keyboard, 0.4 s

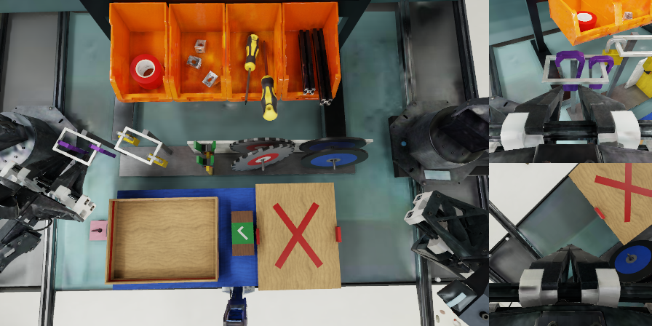R 278 443 -57, -17 97 -20, -76 0 65, 0. L -300 523 96, 39 35 85, 91 -1 -41, 19. Camera 682, 2 99 16, 100 -2 0

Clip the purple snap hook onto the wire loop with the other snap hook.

L> a3 w1 x19
